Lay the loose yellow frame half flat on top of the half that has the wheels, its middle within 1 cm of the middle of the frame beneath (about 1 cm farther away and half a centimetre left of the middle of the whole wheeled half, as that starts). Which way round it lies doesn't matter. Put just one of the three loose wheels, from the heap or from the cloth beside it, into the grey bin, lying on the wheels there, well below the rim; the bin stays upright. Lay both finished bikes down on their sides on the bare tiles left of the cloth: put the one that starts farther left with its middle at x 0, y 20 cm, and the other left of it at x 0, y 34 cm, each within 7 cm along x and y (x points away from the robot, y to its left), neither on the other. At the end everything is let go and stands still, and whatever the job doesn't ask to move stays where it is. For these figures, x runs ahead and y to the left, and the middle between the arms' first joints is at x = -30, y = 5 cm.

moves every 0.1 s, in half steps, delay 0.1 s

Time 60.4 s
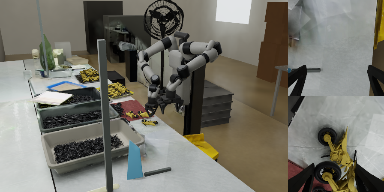C521 R510701663500600502461502408058e493611738 L533661585500600502594500533089e601577633

R528498446
R527500438498496499500
R534498425
R533494444
R533496444498494499500
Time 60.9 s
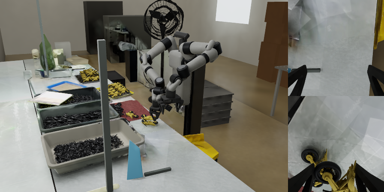C521 R517701649500600502464501407058e499614725 L533661585500600502594500533089e601577633

R532500435
R536498426497494501500
R539496446496494499500e531520467
R534514453498494499500e534530470
R529532451
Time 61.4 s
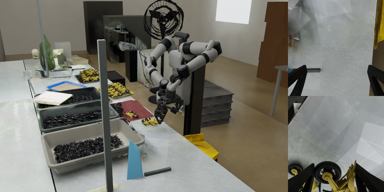C521 R524701636500600501468501405058e508617715 L533661585500600502594500533089e601577633

R525528456498498499500
R531524469
R520530480
R507534488
R502526488e513536500
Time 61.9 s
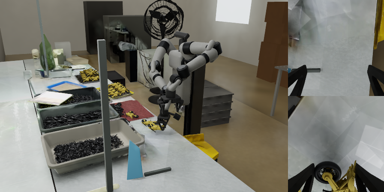C521 R527710630501600502469502405058e516623709 L533661585500600502594500533089e601577633

R507512488e508532503
R511512493
R506514496
R500514496
R503510492
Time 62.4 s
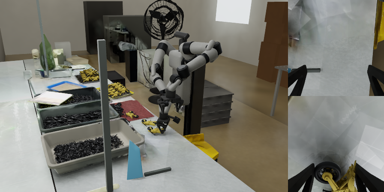C521 R527715629501600502469502405058e517629710 L533661585500600502594500533089e601577633

R503508492e505524504
R501508492e504526506
R507512498
R504510500501500498520
R498504499500500500520
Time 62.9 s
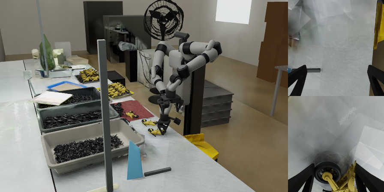C521 R528717628500600501470501405061e518632710 L533661585500600502594500533089e601577633

R499500497500502500513
hold
hold
hold
hold
